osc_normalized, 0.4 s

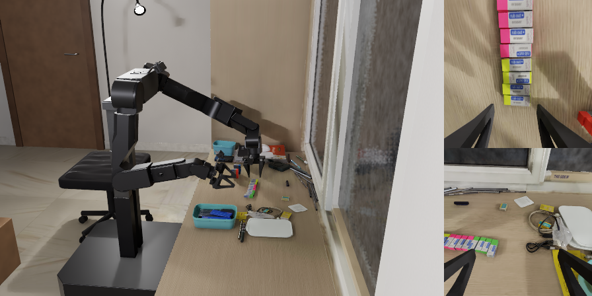R 446 -236 105, 94 -1 -34, 0 -100 3, 99. L 537 -9 33, 7 -18 -98, -98 14 -10, 50. Camera 545 -1772 813, -9 94 -34, 100 9 0

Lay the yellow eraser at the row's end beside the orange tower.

[0.000, 0.000, 0.000, 0.000, 0.000, 0.000, -0.98, -0.001, 0.004, -0.047, -0.001, 0.000, 0.000, 0.01]
